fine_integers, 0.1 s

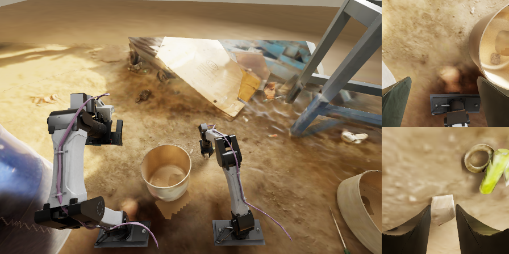R 452 -159 -5, 15 -8 -99, 4 -100 8, 32. L 278 305 389, 49 0 -87, -1 -100 0, 87. Camera -104 -23 923, 66 -2 -75, -1 -100 2
45223,-15886,-483,30531,714,2290,3161,27804,30514,38850,30380,-112,7985,8700

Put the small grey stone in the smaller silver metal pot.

47172,-15291,6088,30575,578,4340,1962,27809,30517,38869,30379,-114,7999,8700
